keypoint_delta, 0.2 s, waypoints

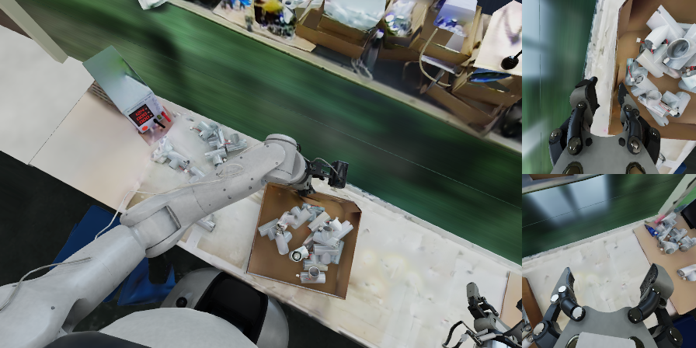R 561 710 -105, 60 59 54, 68 -1 -74, 121. L 160 787 212, 50 86 0, -20 11 -97, 33. Camera 916, 0 95 30, 100 0 0

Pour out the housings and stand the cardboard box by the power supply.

R500500500 L508506500495501500496502491
